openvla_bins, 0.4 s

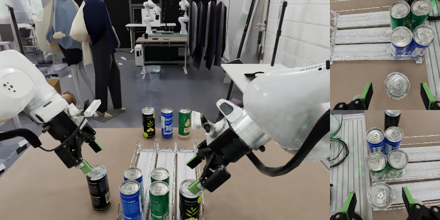R 62 165 564, -66 67 35, 5 -43 90, 77. L -194 142 640, 54 77 34, -5 43 -90, 81. Camera 567, -1 -90 -43

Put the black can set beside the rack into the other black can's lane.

128 128 128 128 128 128 245 129 131 129 128 128 128 255
